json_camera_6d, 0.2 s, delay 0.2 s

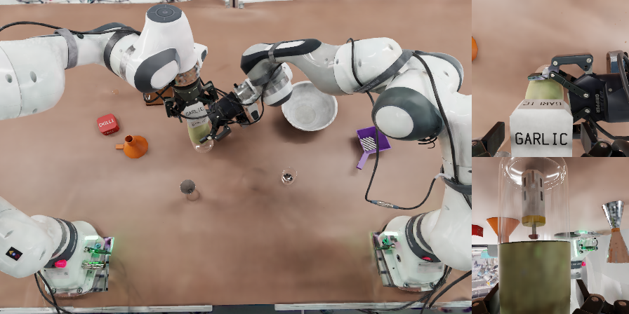R -134 -82 1005, -83 55 5, 52 80 -29, 80. L -118 -124 927, 6 45 89, 92 -36 13, 85. Camera 1055, -1 -33 -94
{"right": {"position": [-0.134, -0.082, 1.005], "rotation": [0.200, 0.215, 0.956, 0.520, 0.804, -0.289], "gripper": 0.080}, "left": {"position": [-0.118, -0.124, 0.927], "rotation": [-0.381, -0.813, 0.441, 0.923, -0.364, 0.125], "gripper": 0.085}}

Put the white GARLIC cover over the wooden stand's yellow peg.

{"right": {"position": [-0.134, -0.082, 1.005], "rotation": [0.200, 0.215, 0.956, 0.521, 0.803, -0.289], "gripper": 0.080}, "left": {"position": [-0.119, -0.124, 0.926], "rotation": [-0.383, -0.811, 0.442, 0.922, -0.366, 0.127], "gripper": 0.085}}
